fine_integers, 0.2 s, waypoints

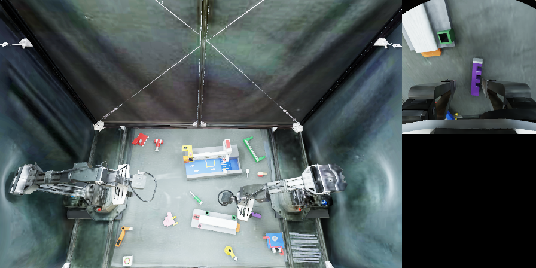R -64 -236 59, -21 -22 -95, 94 -31 -14, 36. L 3 282 253, -1 -30 -95, 100 -1 0, 29. Camera -204 28 1219, 43 -3 -90, -1 -100 3
-6434,-23645,5876,24586,18109,-4731,3609,253,28173,25302,20692,20530,-3203,2909

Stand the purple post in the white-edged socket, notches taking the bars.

-6549,-26211,5217,24391,17008,-3365,3704,236,28181,25295,20706,20534,-3197,2860
